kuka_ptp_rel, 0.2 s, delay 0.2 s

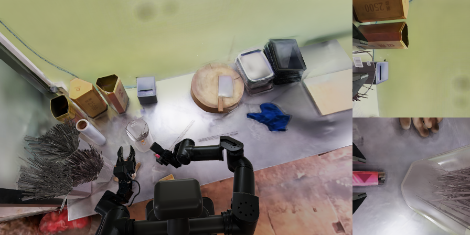R joints -58 -18 97 -93 -88 38 -36, 364 90 50, 31 40 -86, 79 -61 0, 42. L joints 46 31 5 -162 30 27 33, 348 235 343, 99 4 -14, 4 -100 0, 40. Camera 64 -11 1373, 39 -1 -92, -7 -100 -2

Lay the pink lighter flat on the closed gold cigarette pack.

R: PTP_REL {A1 0.36, A2 0.98, A3 0.36, A4 1.83, A5 0.76, A6 -0.49, A7 0.96}
R: GRIP(41.6)
L: PTP_REL {A1 -0.02, A2 0.20, A3 0.03, A4 -0.13, A5 0.12, A6 0.02, A7 0.04}
L: GRIP(40.0)
